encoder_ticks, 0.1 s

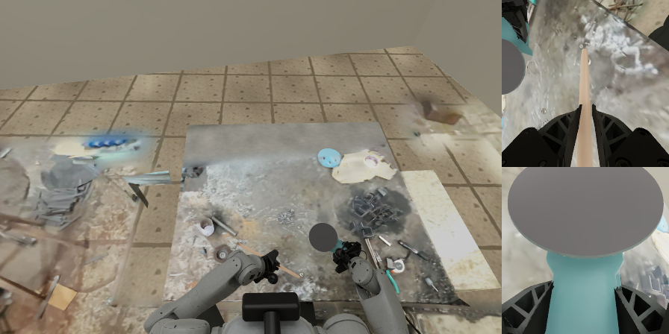R joints -125 -44 110 -119 -10 26 36, 394 -348 92, 71 11 -70, 61 -59 53, 46. L joints 75 -62 -43 -125 50 12 -73, 305 -77 116, 26 -57 -78, -60 54 -59, 16. Camera -43 47 1216, 62 -1 -78, 0 -100 1
627,1549,3296,693,1940,2347,2453,46,2901,1337,1561,624,2618,2187,1221,16

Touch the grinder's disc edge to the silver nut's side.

698,1517,3296,717,2013,2438,2482,2,2966,1359,1477,646,2482,2247,1240,0
